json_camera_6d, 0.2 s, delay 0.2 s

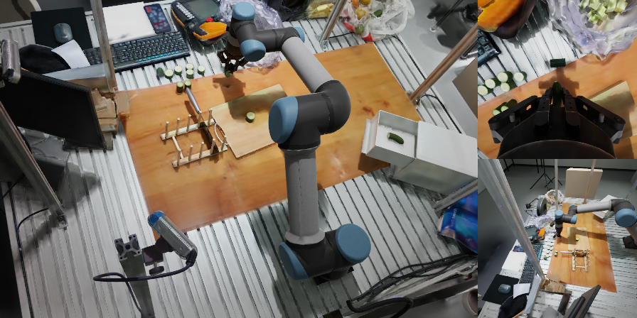R -30 -364 1602, -16 44 88, 98 14 11, 21. Camera 1348, 16 -44 -88
{"arm": {"position": [-0.030, -0.364, 1.602], "rotation": [0.077, -0.886, 0.457, 0.984, 0.142, 0.111], "gripper": 0.021}}

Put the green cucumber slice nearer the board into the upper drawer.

{"arm": {"position": [-0.028, -0.366, 1.599], "rotation": [0.081, -0.887, 0.455, 0.983, 0.146, 0.109], "gripper": 0.021}}
